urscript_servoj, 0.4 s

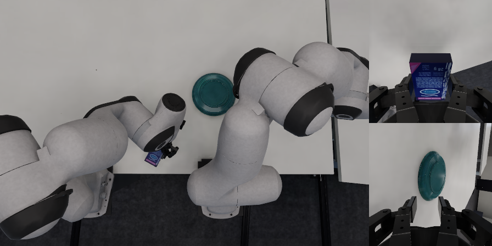R joints 3 34 -60 -135 56 85 48, 288 -431 113, 17 82 -54, 11 53 84, 32. L joints -35 1 -26 -159 -20 134 -61, 96 -12 79, -41 22 -89, -48 -88 0, 48. Camera 77 -117 1206, 11 0 -99, 0 -100 0
servoj([0.0563, 0.5860, -1.0424, -2.3642, 0.9786, 1.4882, 0.8447]) # right
rq_move(158) # right
servoj([-0.6134, 0.0151, -0.4566, -2.7664, -0.3422, 2.3308, -1.0647]) # left
rq_move(112) # left

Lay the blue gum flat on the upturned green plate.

servoj([-0.5876, 0.0511, -0.4389, -2.7284, -0.3808, 2.3390, -1.1239]) # left
rq_move(231) # left
